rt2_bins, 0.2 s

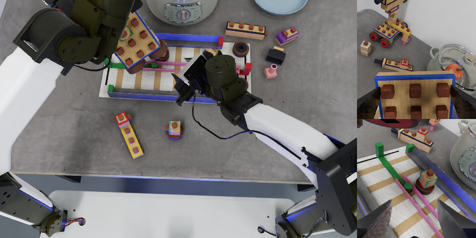R 388 -17 141, 63 62 -47, 75 -63 18, 49. L 398 139 353, 81 22 -54, 45 -83 34, 77. Camera -2 -28 795, 35 2 -94, 3 -100 -1

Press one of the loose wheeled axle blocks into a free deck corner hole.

0 146 128 120 130 134 144 112 128 128 128 128 128 128 151
